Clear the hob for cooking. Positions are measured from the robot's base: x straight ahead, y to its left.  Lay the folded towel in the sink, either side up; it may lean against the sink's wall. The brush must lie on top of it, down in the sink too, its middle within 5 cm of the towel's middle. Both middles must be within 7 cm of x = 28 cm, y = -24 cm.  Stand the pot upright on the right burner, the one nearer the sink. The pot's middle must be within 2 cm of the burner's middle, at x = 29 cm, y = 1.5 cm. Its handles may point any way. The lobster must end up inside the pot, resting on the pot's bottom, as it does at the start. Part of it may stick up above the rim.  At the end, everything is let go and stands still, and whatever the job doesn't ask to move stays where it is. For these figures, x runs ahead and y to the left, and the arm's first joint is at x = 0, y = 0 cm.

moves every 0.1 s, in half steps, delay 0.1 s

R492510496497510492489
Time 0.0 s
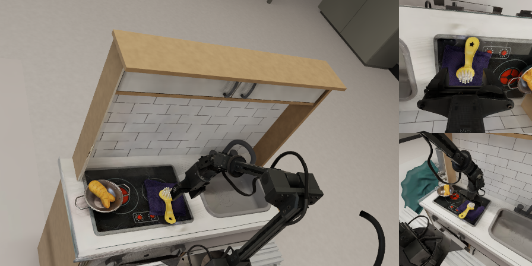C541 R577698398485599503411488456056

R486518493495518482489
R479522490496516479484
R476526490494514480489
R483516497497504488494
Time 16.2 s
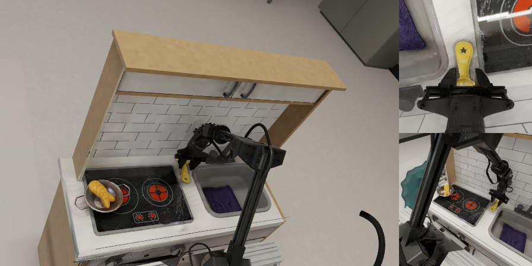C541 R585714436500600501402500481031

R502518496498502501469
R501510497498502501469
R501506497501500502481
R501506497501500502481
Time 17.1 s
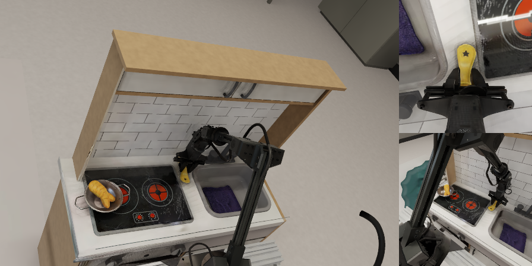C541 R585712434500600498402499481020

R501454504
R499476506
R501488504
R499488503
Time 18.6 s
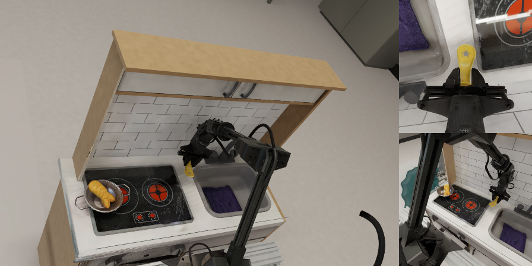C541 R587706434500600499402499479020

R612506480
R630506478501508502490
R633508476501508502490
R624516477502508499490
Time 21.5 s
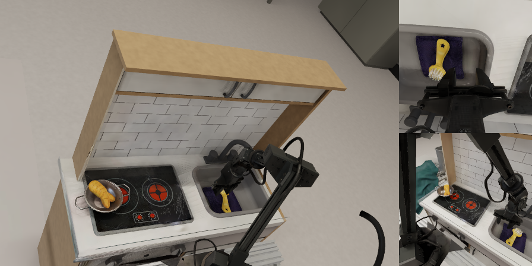C541 R606706416504600508413507450034

R369468441511446491495
R365474439512446492495
R365480439512446492500
R365486434512444492500
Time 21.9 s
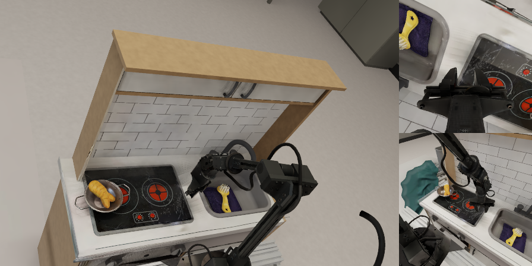C541 R582701405507598516435517426029

R363492433512444492500
R366496429510442493500
R366500426509442492500
R368502425509444492500
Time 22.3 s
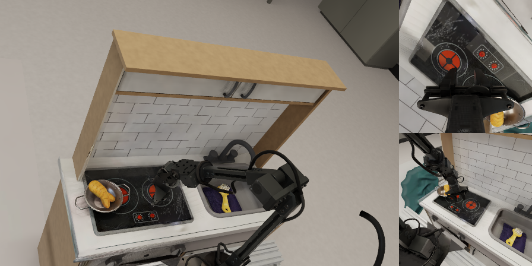C541 R557700393504596527464526411029

R373504429509446492495
R381510430508450490495
R412510444506462491500
R439508456504472492500
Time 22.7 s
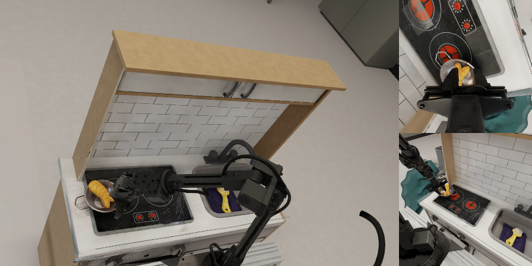C541 R534701382498595533494532406025

R472504476503486493500
R491502489501494497500
R502500496
hold
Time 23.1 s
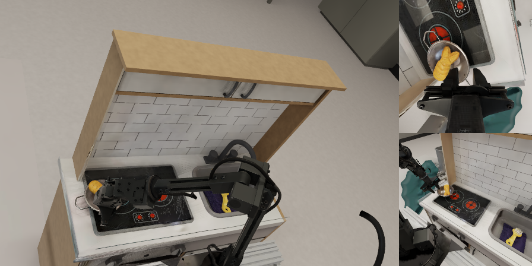C541 R530701379498594533500533406025

hold
R502516503
R502530511
R505536511
R505534511
R502530511
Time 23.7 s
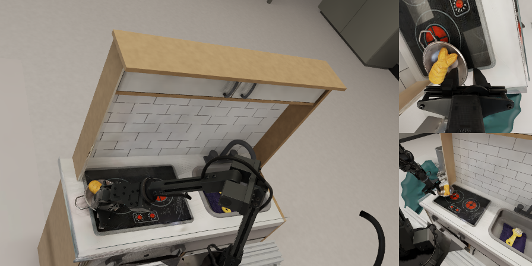C541 R530707380498594534503534406025

R505530511
R504518509500502500475
R503506505500502500475
R502500503500502500490
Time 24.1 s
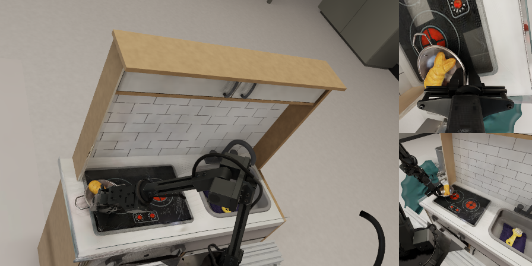C541 R530710381499594534503534406007

R502500503500502500494
R499500503500502500494
R499500503500502500494
R499482503
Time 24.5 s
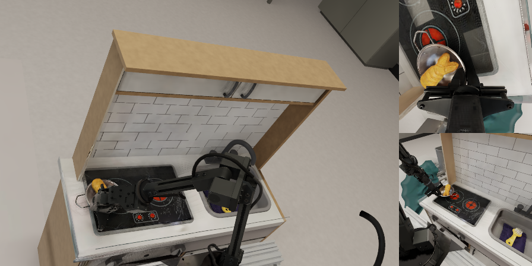C541 R530710381499594534503534406007

R501466502
R498456501
R495448503
R494462502
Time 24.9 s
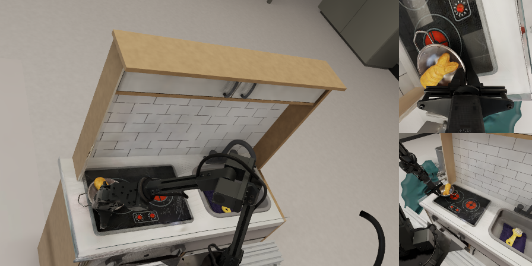C541 R531706381502594533503533406007

R495480503
R498490501
R498492501
R498492501
R498492501
R498492501
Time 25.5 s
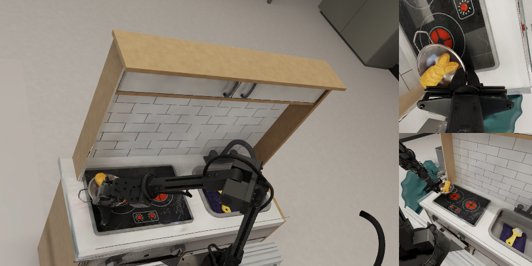C541 R531704381501594533502533406007

R497494499
hold
hold
hold
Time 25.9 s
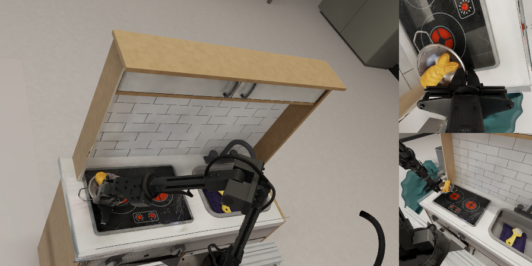C541 R531703381500594534502534406007

hold
R522500512500506500494
R547502524500512500494
R572502539500522500494
R592506547500528500494
R595504552501528502494
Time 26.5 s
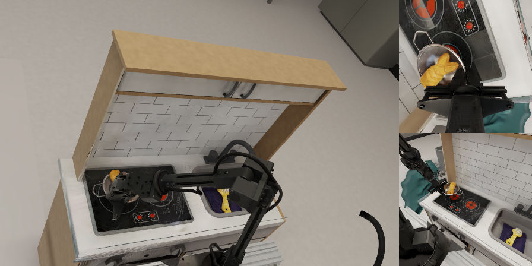C541 R542703388505594533491533406007

R599504551500528500494
R594510547500530500494
R589516546500530500494
R563532530500518500494
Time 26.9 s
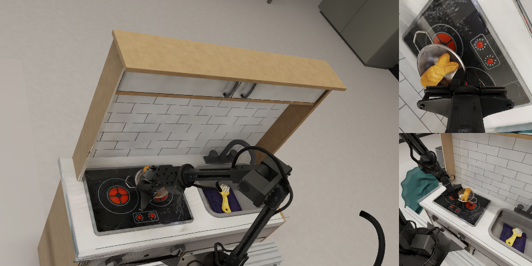C541 R559704398510594532471534410007

R539546515500508500494
R517544501
R511540491494500494494
R506524491495498496516
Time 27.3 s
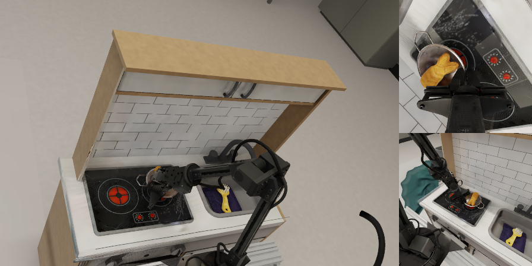C541 R563709401511593534468536412007

R504514492496498498516
R503510493497498499511
R503510493
R503510493
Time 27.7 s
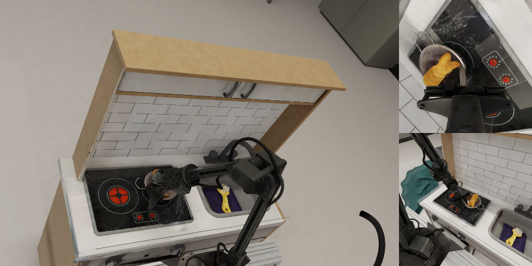C541 R563710401511594534469535412021

R504510492
R503510493
R502506496
R501504497
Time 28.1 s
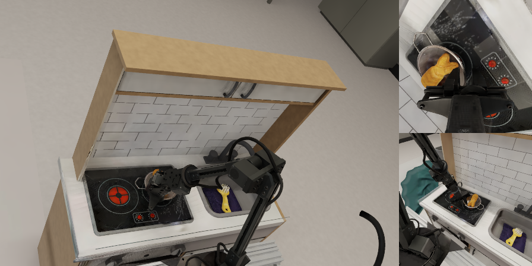C541 R563711400511594533469535411021

hold
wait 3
R498482494500500500505
R497466488500500500505
R497436481501500502511
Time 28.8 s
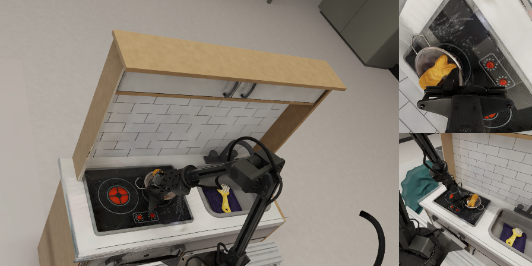C541 R564710399512594531468533411025

R496406476504500502509
R496412479505500504510
R498428482505498504506
R499458488
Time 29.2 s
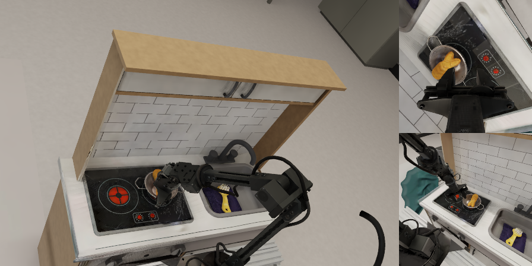C541 R565695395513594531468534411039

R495482496
R496494498
R498494497
R498494497
R498496497
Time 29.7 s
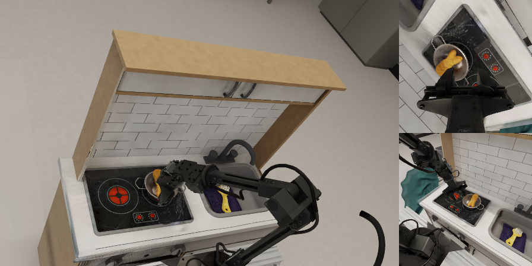C541 R565693394512594532468534412039

R498496497
R497496499
hold
hold
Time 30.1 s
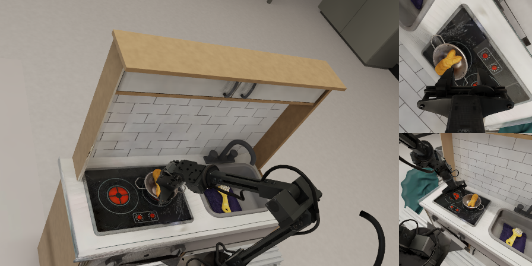C541 R564693394511594532468534412039

hold
hold
hold
hold
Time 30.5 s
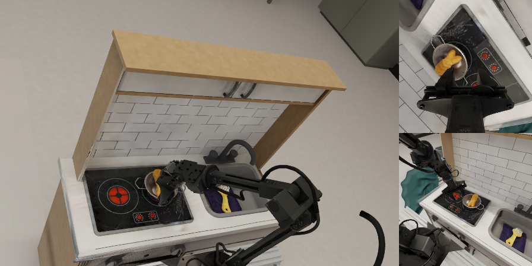C541 R565693394511594532468534412039

hold
hold
hold
hold
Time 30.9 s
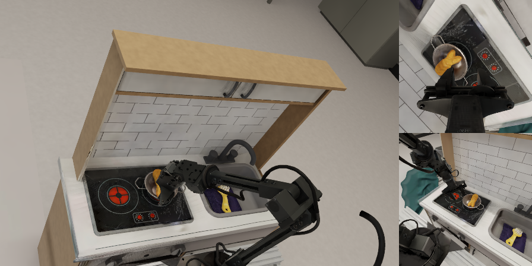C541 R565693394511594532468534412039

hold
hold
hold
hold
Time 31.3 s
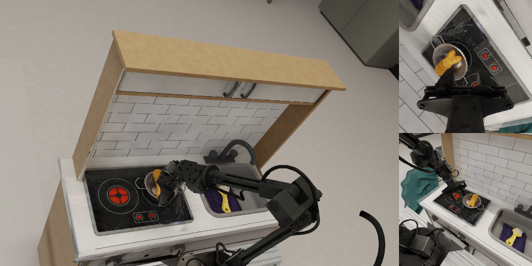C541 R565693394511594532468534412039

done
